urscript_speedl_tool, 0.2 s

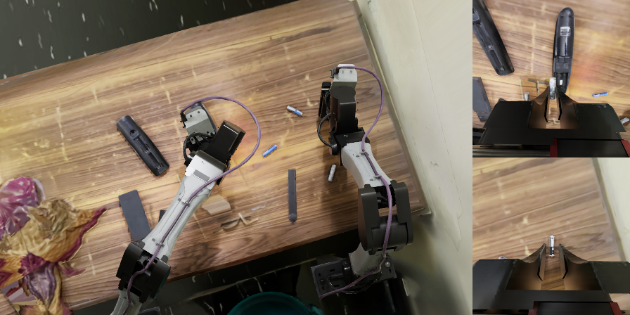R 259 1419 349, 1 65 76, 100 0 -1, 28. L -67 1372 188, -19 88 43, 90 -1 43, 13. Camera 1438, 0 99 13, 100 0 0

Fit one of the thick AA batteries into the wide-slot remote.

speedl(in_tool([0.000, 0.000, 0.000, 0.00, 0.00, 0.00]), a=5) # right
rq_move(177) # right
speedl(in_tool([0.001, 0.001, 0.001, 0.00, 0.00, 0.00]), a=5) # left
rq_move(255) # left
